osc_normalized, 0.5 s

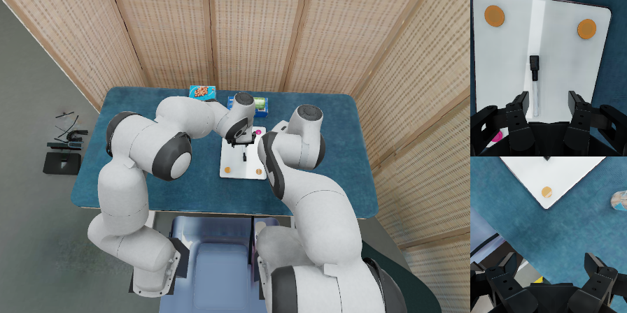R 329 -245 235, 1 0 -100, 75 -66 1, 85. L 495 -65 84, 1 1 -100, -13 99 1, 51. Camera -119 -45 1124, 47 0 -88, 4 -100 2

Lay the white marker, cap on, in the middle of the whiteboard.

[0.000, 0.000, 0.000, 0.000, 0.000, 0.000, -1.00, -0.210, 0.382, 0.371, -0.006, 0.008, 0.007, -0.99]
